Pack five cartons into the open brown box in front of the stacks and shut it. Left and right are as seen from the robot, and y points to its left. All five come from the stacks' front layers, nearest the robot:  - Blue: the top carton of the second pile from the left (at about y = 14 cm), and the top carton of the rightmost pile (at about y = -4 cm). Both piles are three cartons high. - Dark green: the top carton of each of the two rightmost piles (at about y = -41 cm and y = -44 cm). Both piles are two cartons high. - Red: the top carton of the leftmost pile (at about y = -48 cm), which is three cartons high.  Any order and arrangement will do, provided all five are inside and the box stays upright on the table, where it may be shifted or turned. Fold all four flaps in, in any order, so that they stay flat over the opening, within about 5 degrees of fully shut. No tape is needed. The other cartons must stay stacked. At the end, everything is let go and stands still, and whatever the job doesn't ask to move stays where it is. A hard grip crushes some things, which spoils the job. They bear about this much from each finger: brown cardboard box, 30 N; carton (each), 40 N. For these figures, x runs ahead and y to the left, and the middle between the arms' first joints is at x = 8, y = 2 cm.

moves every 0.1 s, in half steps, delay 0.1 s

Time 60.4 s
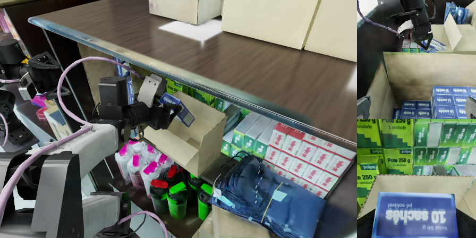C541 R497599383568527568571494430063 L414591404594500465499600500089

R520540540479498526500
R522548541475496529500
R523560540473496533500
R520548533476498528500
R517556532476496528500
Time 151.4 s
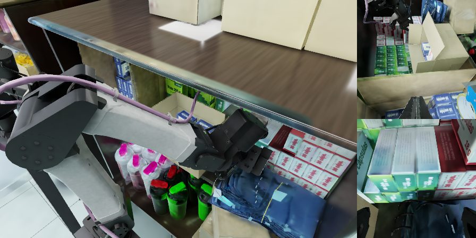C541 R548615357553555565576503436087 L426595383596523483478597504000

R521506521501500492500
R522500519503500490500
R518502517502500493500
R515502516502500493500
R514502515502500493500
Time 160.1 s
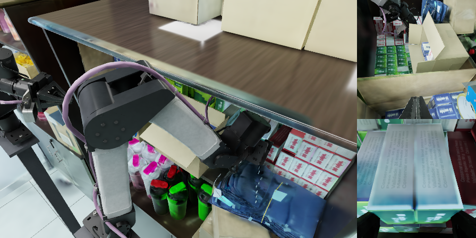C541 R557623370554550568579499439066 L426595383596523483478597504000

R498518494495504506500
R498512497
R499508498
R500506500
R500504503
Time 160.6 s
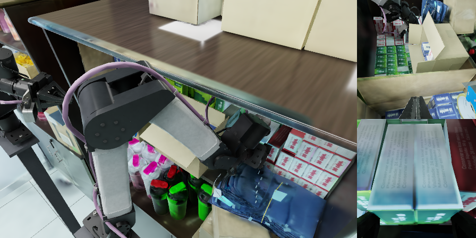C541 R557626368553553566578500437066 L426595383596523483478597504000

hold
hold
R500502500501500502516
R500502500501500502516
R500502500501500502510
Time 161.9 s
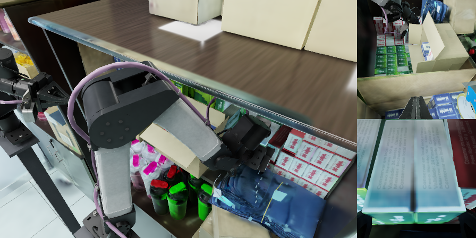C541 R557627368553554565577501437081 L426595383596523483478597504000

R513490517
R510492513
R506494505
R506492505
R506492505
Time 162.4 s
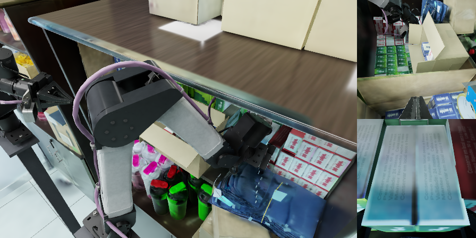C541 R558627370553554566578501437081 L426595383596523483478597504000

R506492505500500497495
R505494504500500497495
R505494504500500497494
R504494505500500497494
R504494505500498497494
R501494504500498497494
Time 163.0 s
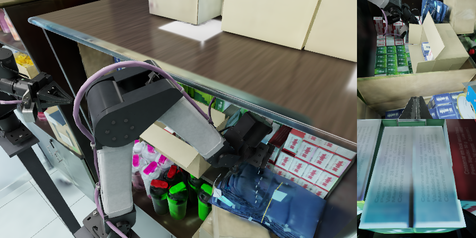C541 R559627370553554565577501436073 L426595383596523483478597504000

R502494503500498497494
R504494502500500497494
R504494502500500497494
R504494502500500497495
R504494502500500497495
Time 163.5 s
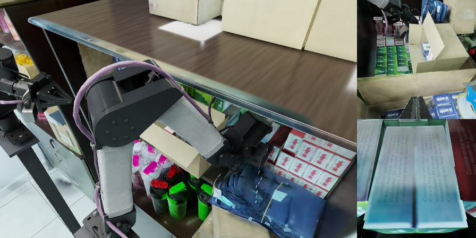C541 R559627370553554565577501437067 L426595383596523483478597504000

R503496500500500497507
R503496500
R503494500
R503496500
R503496500
R503496500
R503496500
R503496500
R503496500
R503496500
R503496500
R503496500
R501496502
R500476500
R499454498
R489430486508498494500
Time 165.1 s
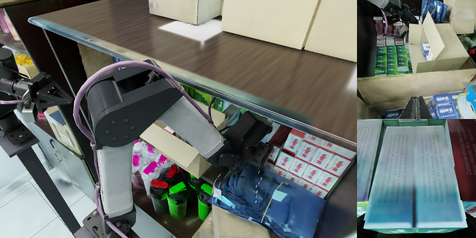C541 R559627370553555565577501437067 L426595383596523483478597504000

R479406473513498487500
R478410474516496485500
R460428460517496489500
R440466445513496500500
R425486431512496506500
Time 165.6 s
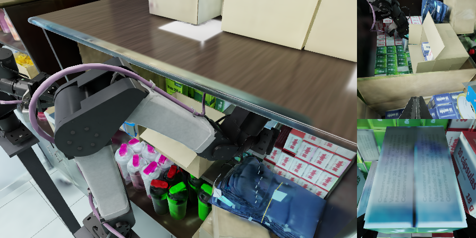C541 R558609367559542569577496437067 L426595383596523483478597504000

R424482430511494504500
R422480434511492504500
R419486436510490507500
R433508458507490512500
R430516458503488518500
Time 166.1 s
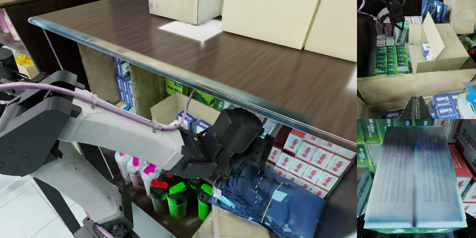C541 R550598353563531571576494435067 L426595383596523483478597504000

R426522453501486522500
R414520437500486523500
R426524456501488522500
R421530472501484524500
R422532477502482526500
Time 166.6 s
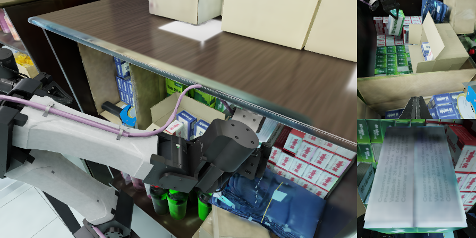C541 R543593342563530572577491436067 L426595383596523483478597504000

R416524469504482525500
R415510464504482522500
R406504486505476519500
R398504508507470520500
R395508520510470520500 L524482495500498500500
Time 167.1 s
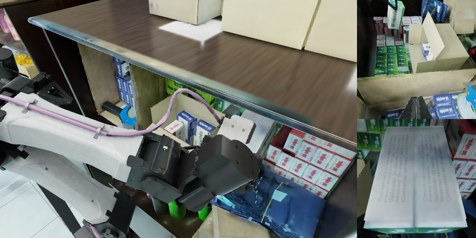C541 R534593334559534574580491441067 L426595383596523483478597504000

R399508522511472522500 L547464489500494500500
R407506520513476523500 L565446483499492498500
R399504536514472522500 L571444484499490498500
R388502550514468522500 L568448491499488498500
R376500562516466521500 L565442493499488498500
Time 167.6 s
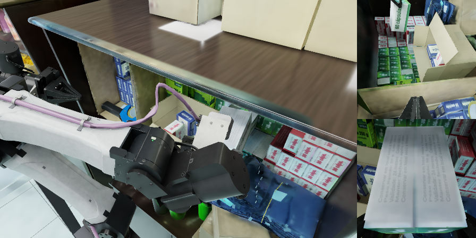C541 R523592335548537579587490452067 L436588379596523485477597505000

R398500550517474522500 L544464499500490500500
R399500549517474522500 L546472500500490503500
R398504550515472526500 L551474501501488504500
R384504559515466526500 L566462495501486504500
R377506556515462529500 L547472499500488503500
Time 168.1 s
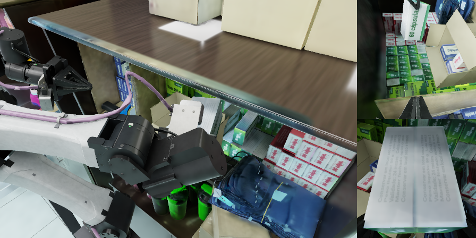C541 R509590344535537586594487467067 L447578376597521489479598503000

R375510550511460532500 L522492506500492503500
R393514538511466534500 L504510512499494506500
R391514532508462534500 L503514510500496507500
R391514528507460532500 L503512510501496504500
R406510522507466530500 L503508508
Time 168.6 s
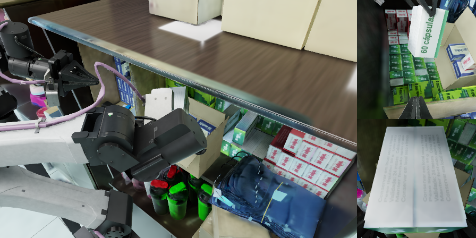C541 R494589352514538591599487490067 L451575376597522491479598503000

R409506516506466528500 L502506506
R414504513506468528500 L502506503
R413502514505466529500 L502504503
R428500507505476529500 L501504502
R435500504505480529500
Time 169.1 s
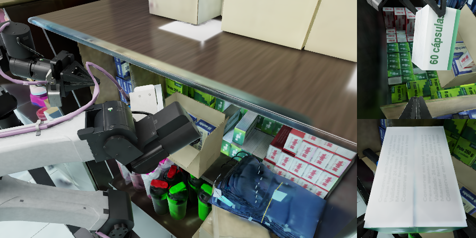C541 R483591357494539592599487512067 L451576377597523492478597503000

R438500502505482529500
R437500503503482530500
R440500500503484530500
R444500500500484530500
R446502498500486530500
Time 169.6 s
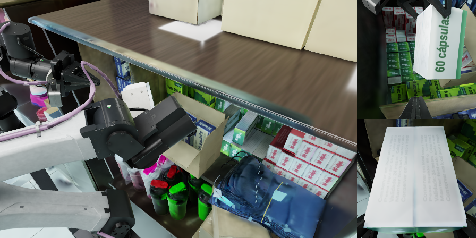C541 R478591358485540591597487522067 L451576377597523493477597503000

R446500498500486530500
R452502496500490530500
R460502493500494530500
R466502491499496528500
R466504491497498530500
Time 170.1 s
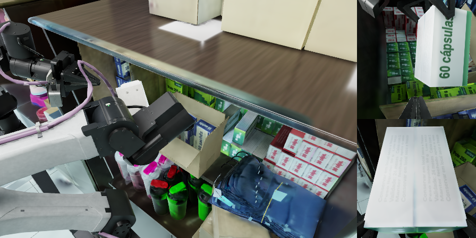C541 R475590359479539589595487528067 L451576377597523493477597503000

R466504491497498530500
R466504491497498530500
R467504490499498528500
R471506492499498526500
R477508493499498521500
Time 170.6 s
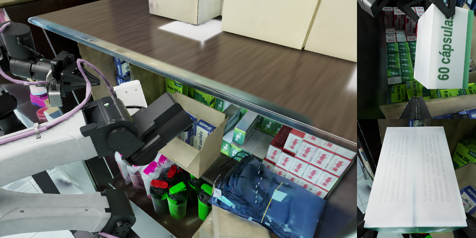C541 R473590359476538590595492529067 L451576377597523493477597503000

R484510495497498515500
R492508496497500510500
R496504498
hold
hold
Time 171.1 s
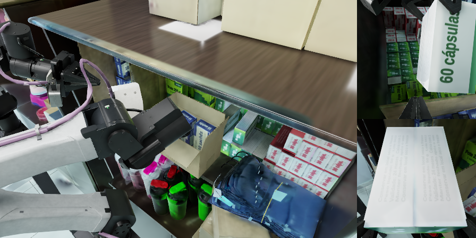C541 R470591358472536589595500530067 L451576377597523493477597503000

hold
hold
L530502497
L560504492
L570502492
L577494489
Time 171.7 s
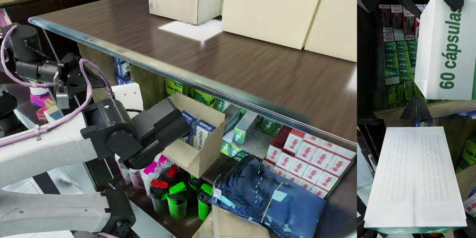C541 R470591358472536589596500530067 L456579377597525495476597503000

L579486485498504494500
L572482483498504494500
L545488486499506496500
L517488489500506497500
L505500496500506497500
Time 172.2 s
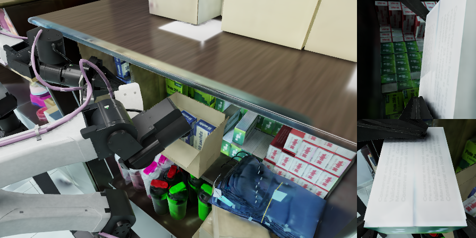C541 R470591358473536589596500530067 L469580376597525496475597502000

L503516500500504497500
L501534504
L498554507
L496564505
L498574504502506503500
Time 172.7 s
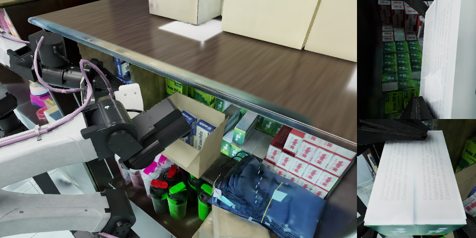C541 R470591358473536589596500529067 L469582378598521496479598500000

L500580497504506505500
L501584492505506506500
R500496500 L502584483506506508500
R498494501 L501590479506506511500
R497492502 L501592472506506511500
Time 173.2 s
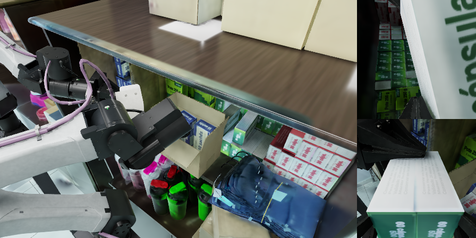C541 R471592358474538589596499528067 L469590379598518496482598499000

R496492501 L500594470506506511500
R496492501 L500588460506506511500
R496494501 L501580452506506511500
R496492501 L502570446504506509500
R496492501 L502562443503508508500
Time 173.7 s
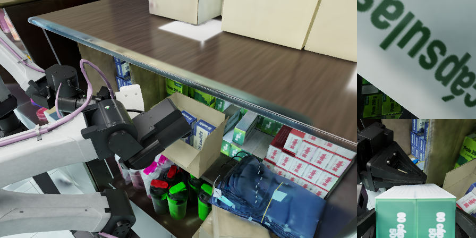C541 R471592358474538589596499528068 L471602376598520497480598501000

R497494502 L500544454502508506500
R498496501 L501526469501506504500
L472506483
R504502499 L444494490
R504504499 L443494491
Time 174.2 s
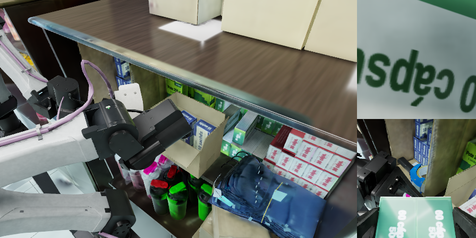C541 R470590358471534589595501530067 L470608372597523496477597503000

R506506498495502496500 L438480494
R506508498494502495500 L444474500
R506508498494504495500 L441482505
R506510498493502498500 L457490500
R506510498493504498500 L464494502
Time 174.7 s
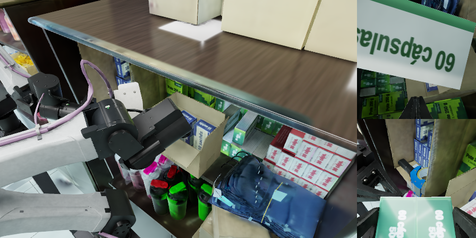C541 R470590359471534590595500530067 L459605371597522493478598503000

R506508498493502498500 L466500501
R504506499 L463502501
R503504500 L467498500
L470500500
L473502501
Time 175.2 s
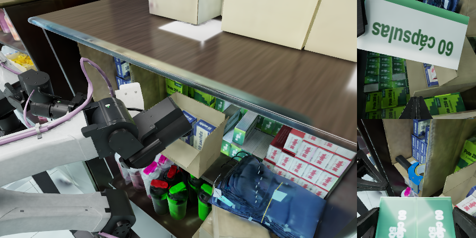C541 R471590358473537589596499529067 L454603372597522493479598502000

L473504501
L473502501
L477502500
L483504498
L488506497
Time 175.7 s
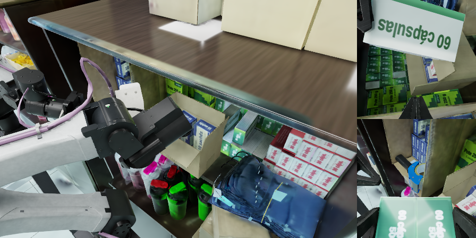C541 R471591358473537589596499529067 L451602373597521494479598502000

L489508496
L489508496
L489508496
L492506499
L496502501
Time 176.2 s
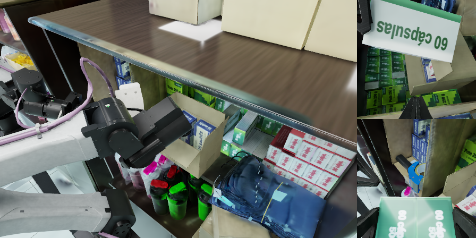C541 R471591358473537589596499529067 L450603372597523493477597503000

hold
hold
hold
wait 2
R509494496506516501500 L476492511499504498500
R520486493511532502500 L453484521499506498500
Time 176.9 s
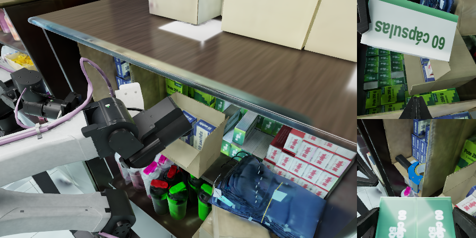C541 R471591358473537589596500529067 L449603373597523494477597503000

R527478489516544501500 L435476530499510498500
R533468490520550500500 L435472530500510500500
R540466492520550503500 L435480527502514503500
R548470494518554507500 L435494530505514506500
R555470493516556505500 L433500531506514508500
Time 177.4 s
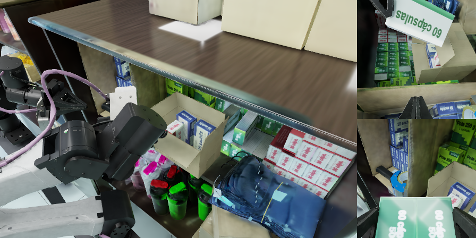C541 R474587356497527596600496504067 L436596379598519489481598500000

R560468492517560502500 L432504529507514510500
R559470495516554501500 L455512517508512511500
R561470494514552499500 L479524506508510511500
R567470492515554496500 L498532497510506513500
R566470490514554492500 L502534496510506513500
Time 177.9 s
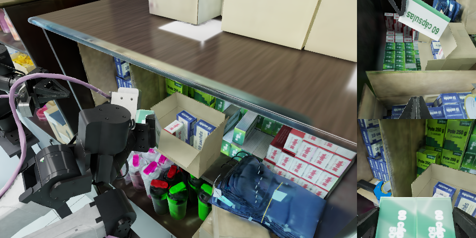C541 R477586356517522596598501482067 L425591384597517484483599500000

R567468489514554489500 L503522498508504507500
R574466489516556488500 L503514498506504505500
R580464487517560489500 L503508498
R579460485519560488500 L502504499
R583448490526562485500
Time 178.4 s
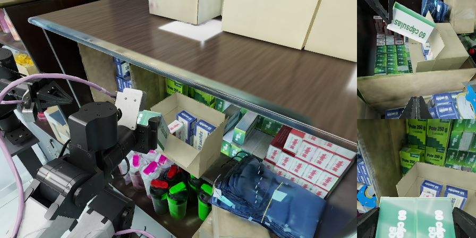C541 R481588357532522592595500467067 L426595383596523484477597504000

R594438494532568486500
R594442501530562487500
R583446507529552488500
R570446509527540489500
R560446512527530489500
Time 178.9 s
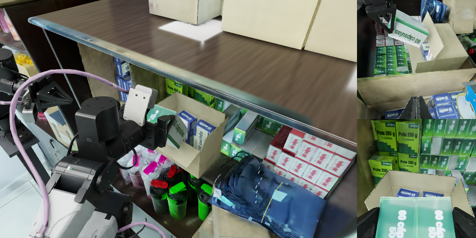C541 R491588360553518583584497447067 L426596383596523483477597505000

R554444514526524491500
R548446516526518491500
R543450520524512489500
R539454521523510490500
R537464522517508492500
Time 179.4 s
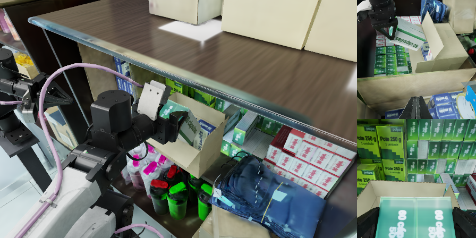C541 R500588365561516577579497438067 L426596383596523483477597505000

R533470520514508495500
R527468512514508492500
R522470506514508495500
R521470501514508495500
R522476499510508497500
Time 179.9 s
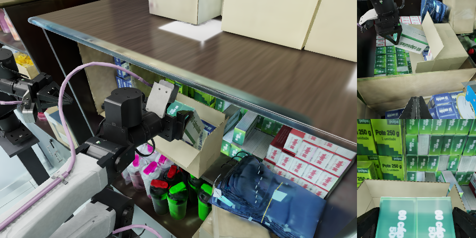C541 R503591369561519577579498439067 L426596383596523483477597505000

R519476498509508496500
R517476499509508496500
R519476498509510496500
R519480498508510497500
R520480497508510497500
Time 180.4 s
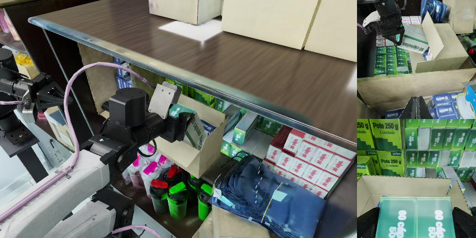C541 R503594370560523577579498439067 L426596383596523483477597505000

R519476495509510496500
R519474495509510496500
R516472495508510494500
R516470495510510493500
R516470495510510493500
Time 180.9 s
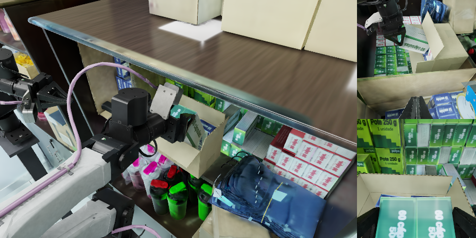C541 R504595370560525576579499438067 L426596383596523483477597505000

R516470495510510493500
R514470495510508493500
R512470496510506493500
R510474497508506494500
R506482498505504496500
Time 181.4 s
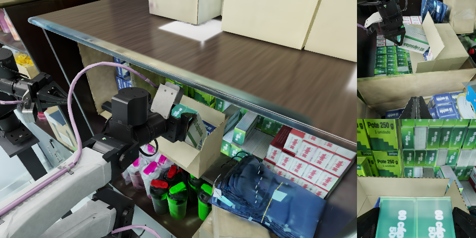C541 R505594370562523575577499436067 L426595383596523483477597505000

R504486499
R500490500
R498492501
R498492501
R498496501
